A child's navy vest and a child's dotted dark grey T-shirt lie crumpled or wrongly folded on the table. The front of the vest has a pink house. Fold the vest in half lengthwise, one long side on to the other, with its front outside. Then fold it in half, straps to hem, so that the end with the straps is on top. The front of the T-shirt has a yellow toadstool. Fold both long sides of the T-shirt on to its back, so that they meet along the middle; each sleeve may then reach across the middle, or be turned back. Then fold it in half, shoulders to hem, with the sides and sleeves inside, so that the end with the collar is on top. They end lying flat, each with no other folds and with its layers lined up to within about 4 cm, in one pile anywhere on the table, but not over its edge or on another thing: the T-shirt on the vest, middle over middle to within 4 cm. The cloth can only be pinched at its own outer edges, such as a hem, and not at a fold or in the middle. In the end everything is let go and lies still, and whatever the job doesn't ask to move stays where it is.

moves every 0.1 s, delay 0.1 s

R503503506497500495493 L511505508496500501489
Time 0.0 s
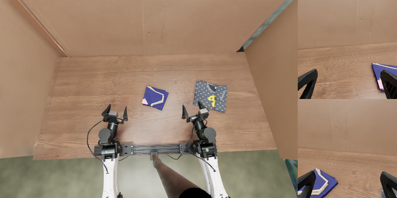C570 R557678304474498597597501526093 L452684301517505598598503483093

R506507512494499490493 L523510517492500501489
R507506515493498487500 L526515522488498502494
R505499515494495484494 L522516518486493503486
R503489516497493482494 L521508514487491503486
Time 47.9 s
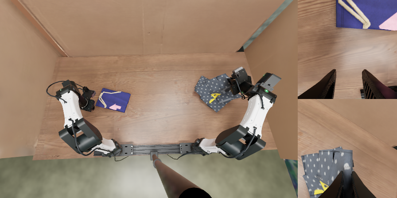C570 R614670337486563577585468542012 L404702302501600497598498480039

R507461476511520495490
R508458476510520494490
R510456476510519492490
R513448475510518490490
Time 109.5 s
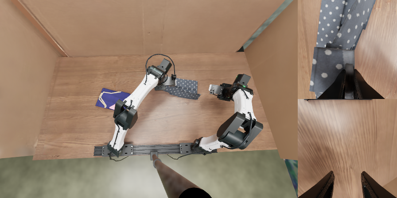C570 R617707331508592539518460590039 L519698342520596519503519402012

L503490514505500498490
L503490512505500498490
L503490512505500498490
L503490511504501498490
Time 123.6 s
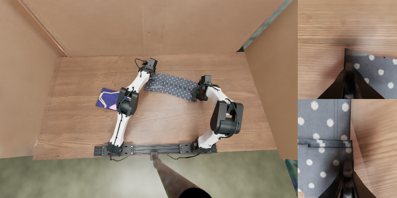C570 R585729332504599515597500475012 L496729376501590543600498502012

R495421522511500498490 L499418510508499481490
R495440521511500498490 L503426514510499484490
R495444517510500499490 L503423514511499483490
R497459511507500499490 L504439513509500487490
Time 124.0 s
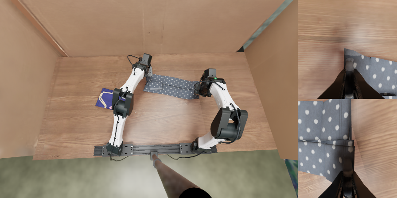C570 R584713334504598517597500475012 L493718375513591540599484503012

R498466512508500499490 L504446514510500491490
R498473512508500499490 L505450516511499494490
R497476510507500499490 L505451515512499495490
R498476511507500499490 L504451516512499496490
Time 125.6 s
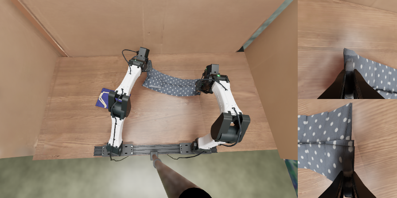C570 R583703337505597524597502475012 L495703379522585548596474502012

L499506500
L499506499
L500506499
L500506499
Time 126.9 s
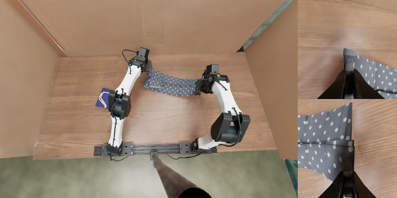C570 R583703337505597524597502475012 L495704379522585548596474502012

R472465495502500509490 L472468494500500490490
R461449497506500514490 L460451491500500485490
R457438500510501517490 L456433488502500481490
R456446498510501516490 L462430488505502484490
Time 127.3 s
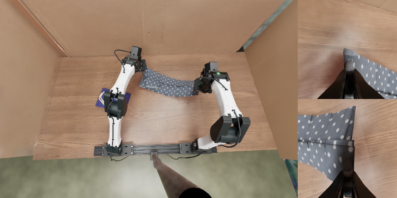C570 R575695334498598521597507475012 L484701378528585545594466507012

R456459497508501515490 L469440486506504488490
R460472494505501513490 L477455486505505493490
R459483493503502510490 L474468486503504498490
R457487492503502507490 L469474485503504503490
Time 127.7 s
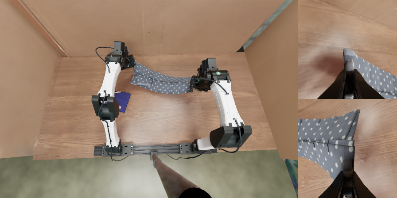C570 R564683333487595527595520477012 L472689377536580547590456507012

R455490491502502505490 L463474486505503506490
R457493491502503504490 L460472487506503509490
R459495493502504503490 L459474485505503511490
R461495493502505502490 L458478485504503514490
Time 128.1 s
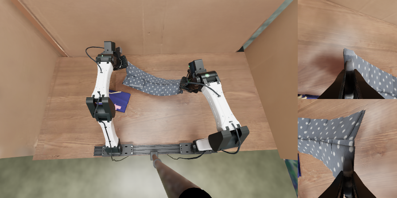C570 R546681330481594527595525479012 L458688374532583546592460507012

R476496496502505501490 L471480489504503511490
R477496498503505500490 L470479489505503512490
R472496499503505500490 L466476489505503513490
R463496497503504500490 L458476486504502515490
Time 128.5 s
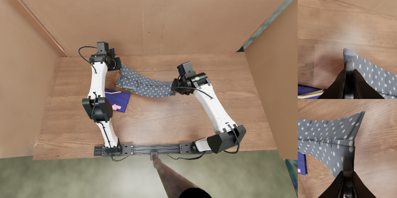C570 R535681327480594527594526478012 L448689372525586544595470505012

R475498501502504500490 L468476489505501513490
R475502502501505499490 L467475490506501514490
R471503502501505499490 L466475489505502515490
R461502499501503499490 L458478487504502516490
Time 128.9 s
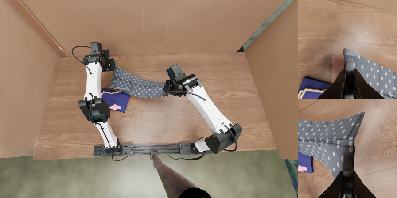C570 R524680325480594528594526478012 L437688370516588545598480504012

R474502500501504500490 L467481488503501513490
R475503500501504500490 L467482487502501512490
R472502500501504501490 L466482486502501512490
R462503498502503501490 L459481484502501513490
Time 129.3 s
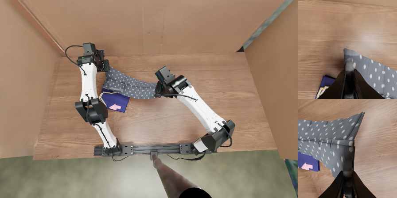C570 R513680323480594529594527478012 L425687368506589545600491503012

R473504500501503501490 L469481486502501510490
R473503501501504501490 L469481486502501511490
R469502502502504503490 L468481487502502511490
R460502499503503503490 L460481485502502512490
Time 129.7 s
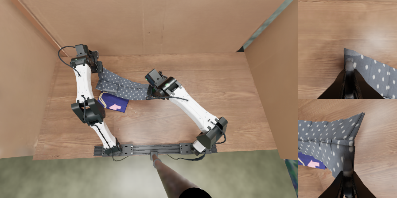C570 R502680321478593529593529478012 L414687366499590545600500503012

R472504499502503502490 L469481488503501510490
R472503500502503503490 L469481489503501512490
R469502501502504504490 L468481490503502513490
R459502499503503505490 L460482487502502515490
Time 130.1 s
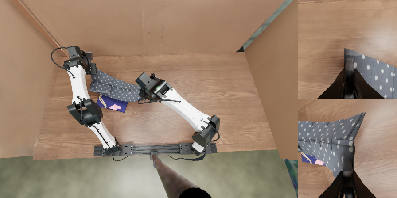C570 R491680319475592530592533478012 L402687363492589545600508503012

R471504500502503503490 L469482487502501512490
R471505500502503504490 L469484487501501511490
R468503502503503506490 L468484488501501511490
R459503499503502507490 L460483488502501513490
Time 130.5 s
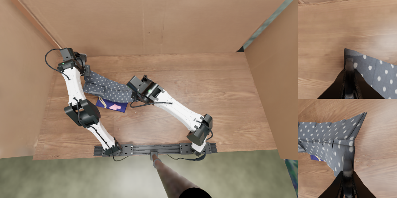C570 R480680317470590532590538478012 L391687361483588545598517502012

R471505499501502504490 L469484490502501511490
R471507499501503504490 L469487490501501510490
R467508500502503505490 L468490491500502510490
R460508498503502506490 L463491490500501511490
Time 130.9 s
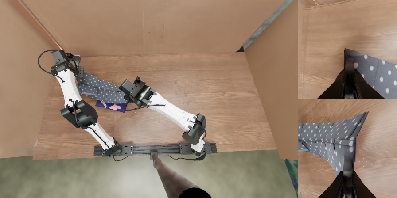C570 R469680315464587533587544479012 L380685358476586546597526502012

R462519497502502504490 L462493490500500510490
R466528498501503502490 L466497492500501509490
R471532500501503500490 L471499494500501508490
R478538502500503497490 L484498495500501504490
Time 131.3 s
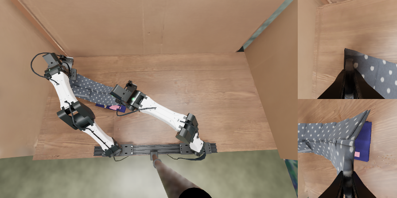C570 R456685313459585534585549480012 L368684355469583546594534502012

R484541503500502495490 L495498494499501500490
R488542504501502495490 L502499495500501498490
R493544505501502493490 L509498495500501496490
R498548504500502491490 L515496495500501495490
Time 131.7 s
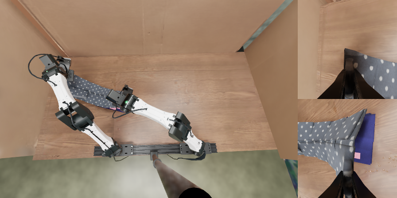C570 R450697312463587533586546479012 L365685354468583546594535502012

R501550503499502490490 L520496494500501494490
R501539504500501492490 L519494495501500496490
R500532503500501493490 L520490495502500497490
R500527503500501493490 L520484495503500498490
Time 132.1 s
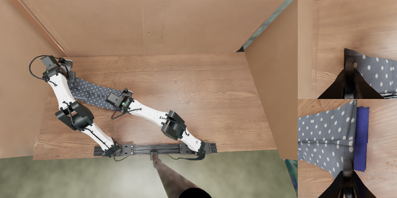C570 R450710312471590532590537477012 L367688352472586543595531501012

R500526503500501493490 L519477497505500499490
R501526503500501493490 L519476499505500500490
R501523503500501494490 L519477500505500500490
R501519503500501494490 L518480501505501500490
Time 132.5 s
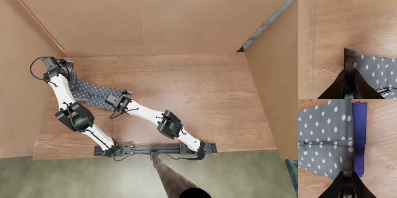C570 R450716312475592530592532477012 L369688350473586542596529501012

R501518502500501495490 L516480500505500500490
R501518502501500495490 L516480500504500500490
R502518502501500495490 L516480501504500501490
R502518502501500495490 L516480501504501501490
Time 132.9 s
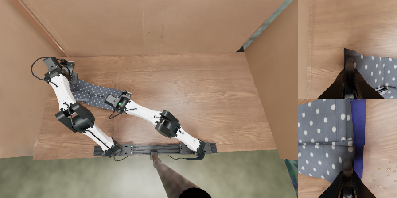C570 R450719312479593530593529476012 L371688350473586543596529502012

R502515502501501496490 L514480500504500501490
R502512502501501496490 L512480500504500501490
R502510502501501497490 L511480500504500501490
R502510502 L511481500504500501490
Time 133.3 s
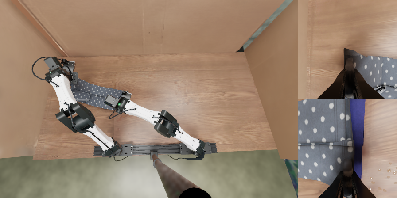C570 R450721312480594530593527476012 L372688350474587543596529501012

R502510502 L511481500504500501490
R502510502 L509482501504500501490
R502510502 L505489501
R501506501 L502498500
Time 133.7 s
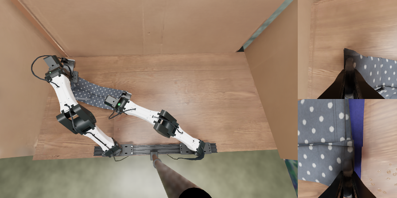C570 R450723313482594530594526476012 L375683350473585546595530502012

R500502501 L501503500
L500503500
hold
hold
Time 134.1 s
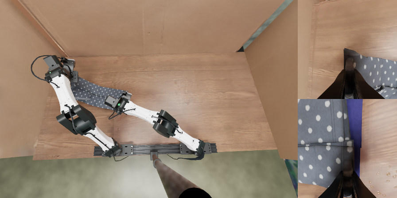C570 R451724313483594530594525476012 L375683350472584546595530503012

hold
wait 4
R500500500499500500528 L513497497500503493490
R500500500499500500528 L527493494500507486490
R501489498500500500521 L538486492501509484490
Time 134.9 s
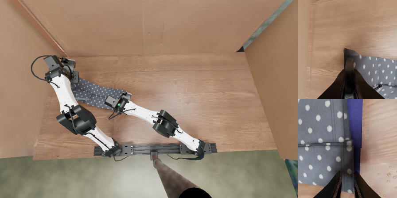C570 R450724313483594531594525476028 L377684349477587544597526501012

R503477495 L540475496505510486490
R503472495 L537470498506510490490
R515473497 L540467497506511495490
R529475499 L541469496506511499490
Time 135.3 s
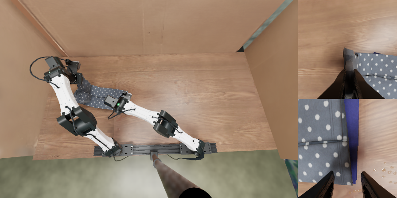C570 R452722312485594529594523476039 L388683346494590544599510493012

R543475500 L544473492504512501490
R535474502 L533484491502509501490
R537476505 L531490490500509501490
R543481505 L534493489499510502490
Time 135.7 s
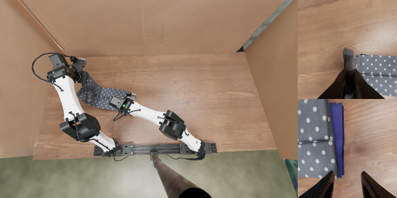C570 R460719310484594531594524476039 L400674345498587549598512484012

R551484503 L540490488500511503490
R538483503 L530490489500509503490
R537482502499498502500 L528494488501507504490
R540484500499497502500 L529503487500505506490
